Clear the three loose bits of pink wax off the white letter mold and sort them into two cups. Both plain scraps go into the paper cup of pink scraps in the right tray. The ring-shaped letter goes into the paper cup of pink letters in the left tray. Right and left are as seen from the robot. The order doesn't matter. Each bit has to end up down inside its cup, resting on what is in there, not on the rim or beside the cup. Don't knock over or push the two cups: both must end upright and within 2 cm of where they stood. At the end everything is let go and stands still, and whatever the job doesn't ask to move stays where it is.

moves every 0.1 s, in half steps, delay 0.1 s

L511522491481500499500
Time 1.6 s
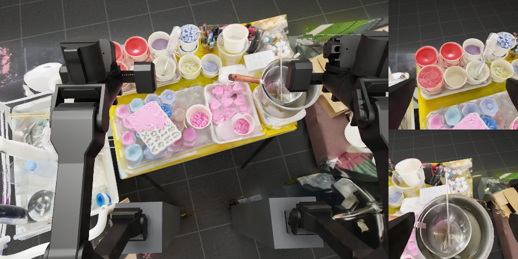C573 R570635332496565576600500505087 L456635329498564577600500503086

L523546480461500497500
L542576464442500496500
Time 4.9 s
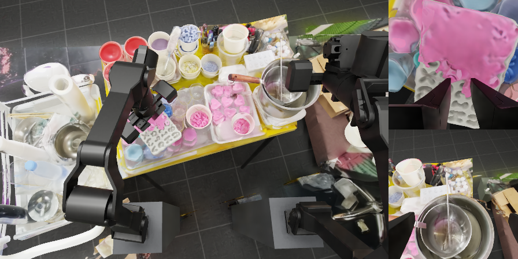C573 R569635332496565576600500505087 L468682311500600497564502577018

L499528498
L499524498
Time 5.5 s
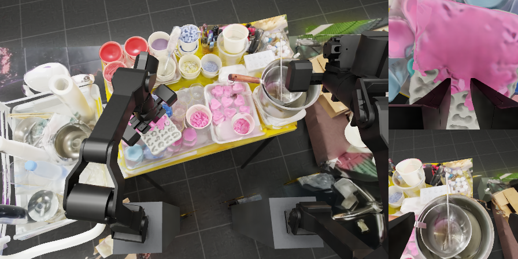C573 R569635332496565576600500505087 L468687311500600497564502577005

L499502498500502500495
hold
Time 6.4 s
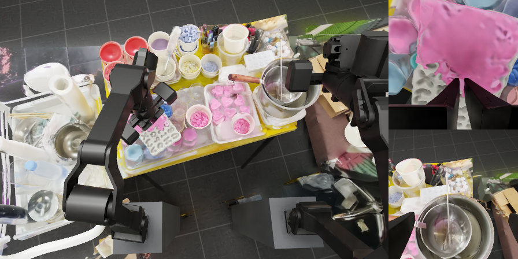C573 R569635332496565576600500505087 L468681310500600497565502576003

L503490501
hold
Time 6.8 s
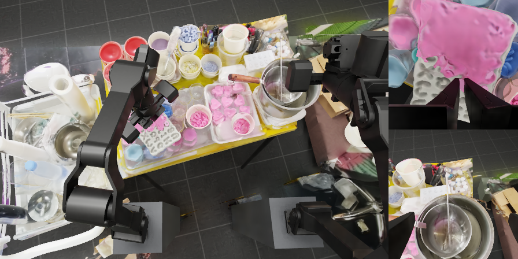C573 R569635332496565576600500505087 L469680310500600497566502575003

hold
L518498503507516500497
L534496503513532502497
L564496507520548502497
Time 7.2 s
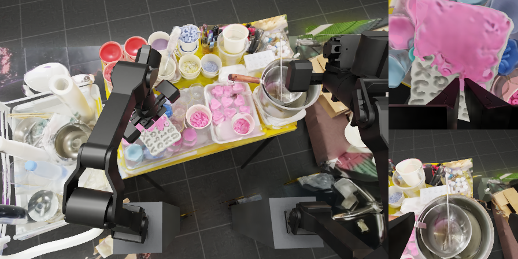C573 R569635332496565576600500505087 L472680311500600501572499569003

L583496507523558503497
L602498508527568503497
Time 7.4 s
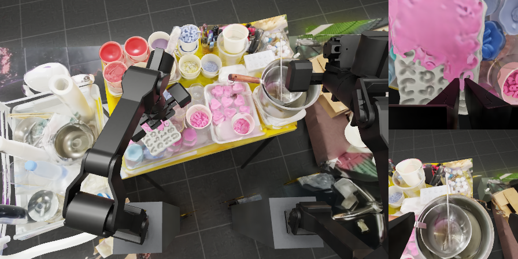C573 R569635332496565576600500505087 L480680311501600509585495553003

L606502508529574502497
L608506507530578503497
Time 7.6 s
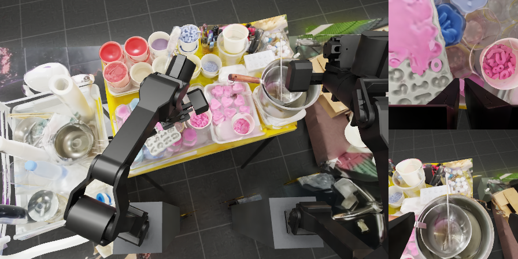C573 R569635332496565576600500505087 L494680312505598520597491522003

L609508508530580503497
L607516505530578503497
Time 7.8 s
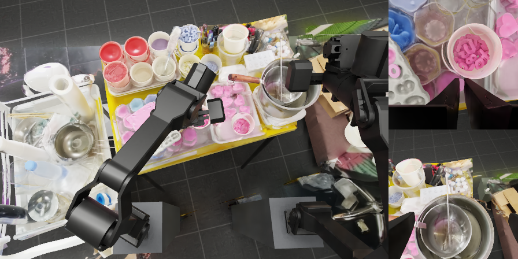C573 R569635332496565576600500505087 L502681312509596526600490500003

L607518505530574503497
L606526503527568503497
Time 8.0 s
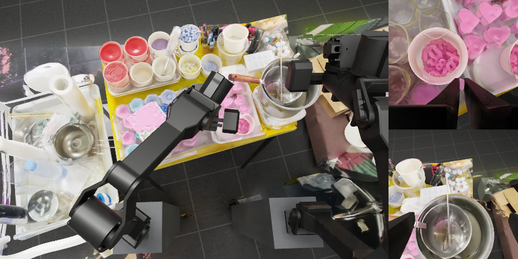C573 R569635332496565576600500505087 L515684313519592534594493467003

L606526503524562502497
L589526502517546502497
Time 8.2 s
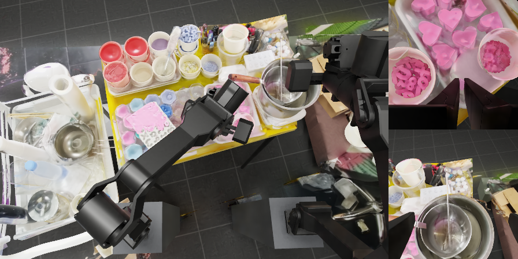C573 R569635332496565576600500505087 L525687313525590536586497448003

L579524500513534502497
L557518502507518500497
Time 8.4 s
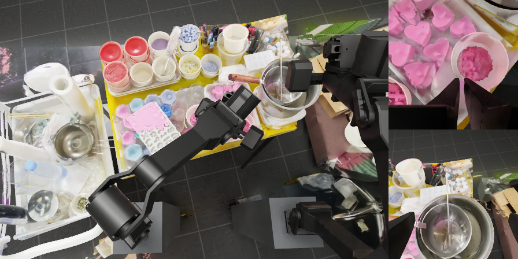C573 R569635332496565576600500505087 L532689313529589536580499440003

L542514501503506501497
L517506502
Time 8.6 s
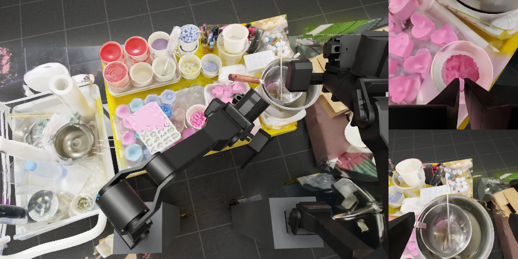C573 R569635332496565576600500505087 L535690313529589536579499438003

L505502501
hold
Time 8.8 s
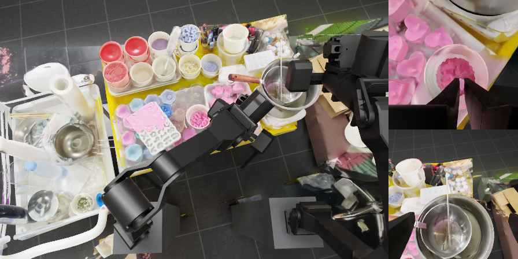C573 R569635332496565576600500505087 L536691313529589536579499439003

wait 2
L506516510
L510534517
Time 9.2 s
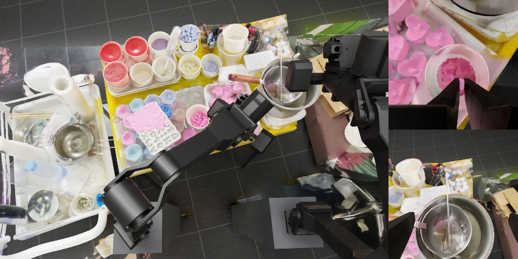C573 R569635332496565576600500505087 L536691313529589536579499439003

L511540515
L505534509
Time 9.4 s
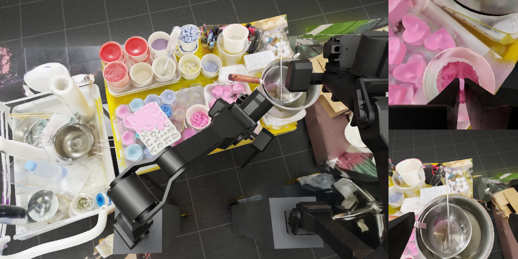C573 R569635332496565576600500505087 L537696315529588537579500439003

L501518502500500500515
L500504500502500499515
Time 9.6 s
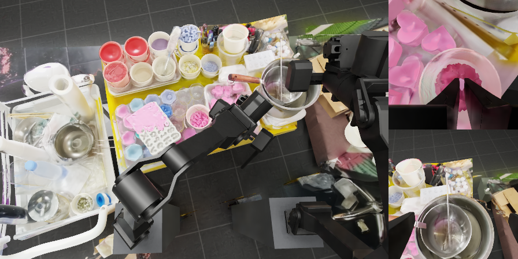C573 R569635332496565576600500505087 L537698315528589537579500439004

L500500500500500500513
hold
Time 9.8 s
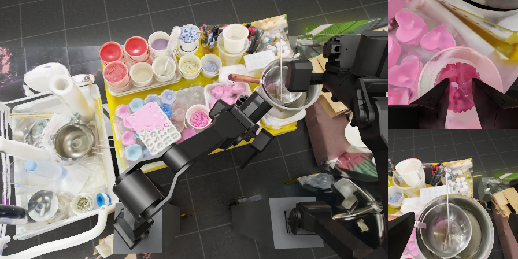C573 R569635332496565576600500505087 L537698315529588537579500439018

hold
hold
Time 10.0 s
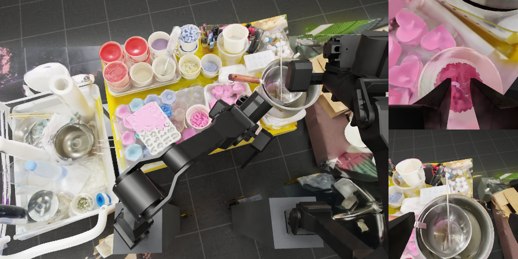C573 R569635332496565576600500505087 L537698315529588537579500439018

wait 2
L495474496
L491446492
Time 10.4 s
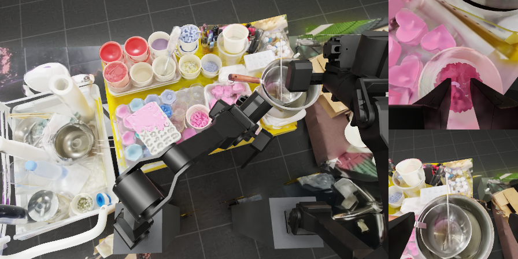C573 R569635332496565576600500505087 L537695315528589537579500439018

L449426492496492500500
L410424492489484502500
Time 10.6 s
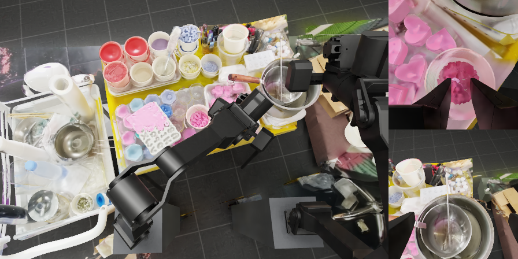C573 R569635332496565576600500505087 L534689314528589537580499440018

L375446496478466506506
L365468498470454508506
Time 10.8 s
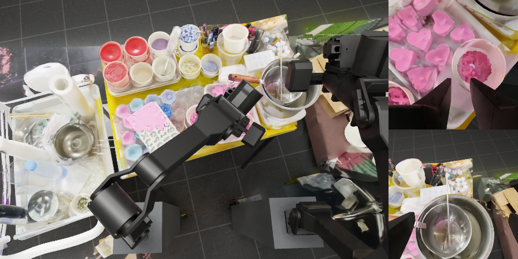C573 R569635332496565576600500505087 L522683314523591533585497448020

L356486496464442509500
L355496494461438509500
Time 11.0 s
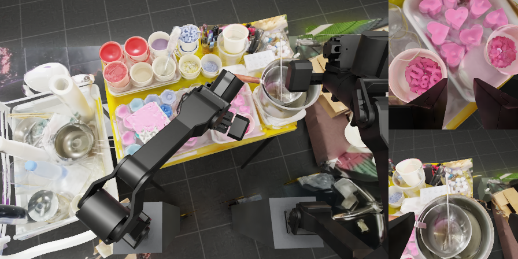C573 R569635332496565576600500505087 L507681314514596525594496467024

L363504492461440509500
L372508491463442508500
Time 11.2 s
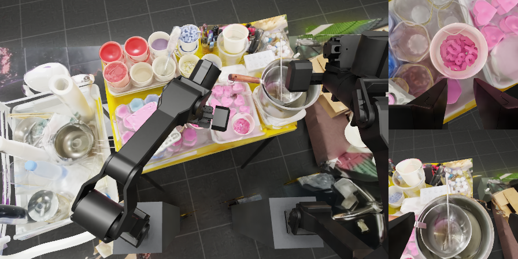C573 R569635332496565576600500505087 L493681313506599514599496489024

L405510493467452507500
L434506494474460506500
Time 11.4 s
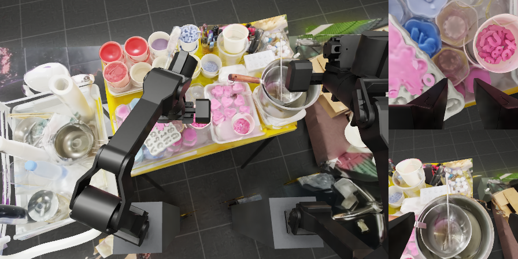C573 R569635332496565576600500505087 L481682312501600501599499511024

L471502498486478504500
L492500498496494500500
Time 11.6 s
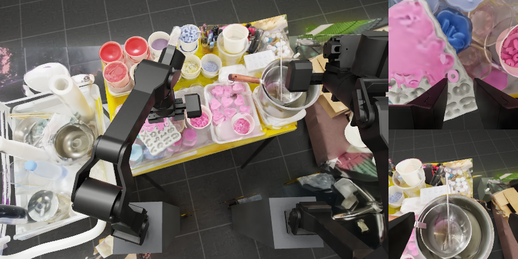C573 R569635332496565576600500505087 L479682312500600497598501517024

hold
hold
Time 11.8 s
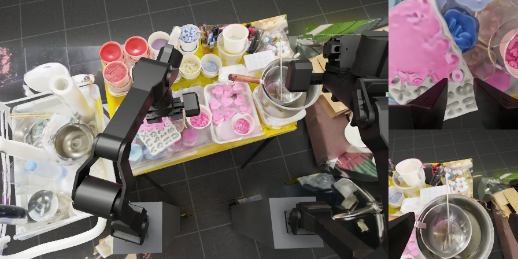C573 R569635332496565576600500505087 L479682312500600497599500517024

hold
hold
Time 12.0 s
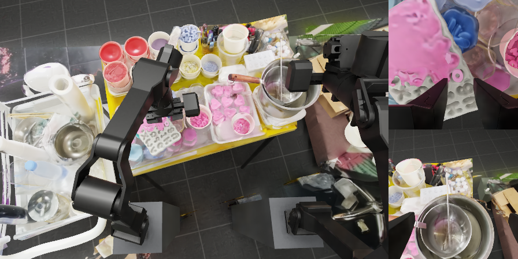C573 R569635332496565576600500505087 L479682312500600497599500517024

L498514497
L497526495499500503500
L498528497
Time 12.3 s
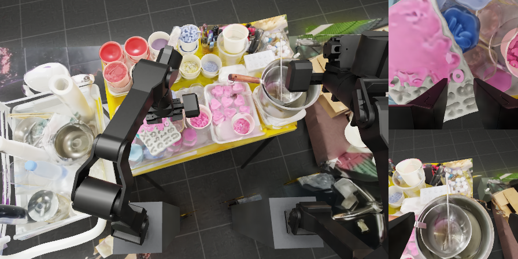C573 R569635332496565576600500505087 L479684311500600497599501517024

L500522500
L500516500
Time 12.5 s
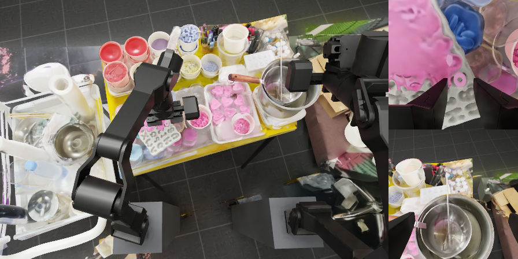C573 R569635332496565576600500505087 L479686311499600497599501516024

L500510500
L500502500500500500483
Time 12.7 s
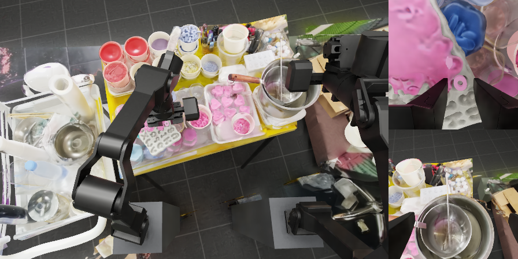C573 R569635332496565576600500505087 L479687311499600497599501516018

L500502500500500500483
hold
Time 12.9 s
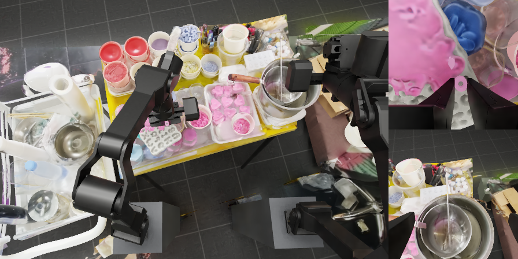C573 R569635332496565576600500505087 L479687311499600497599501517009

hold
hold
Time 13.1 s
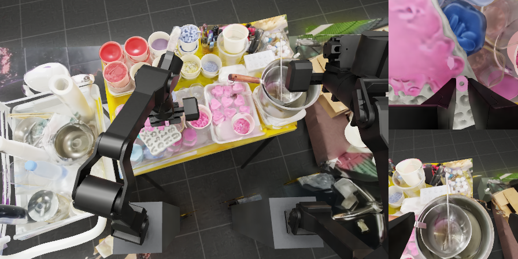C573 R569635332496565576600500505087 L479687311499600497599501516009

hold
L500488500
L500476500
L505462501
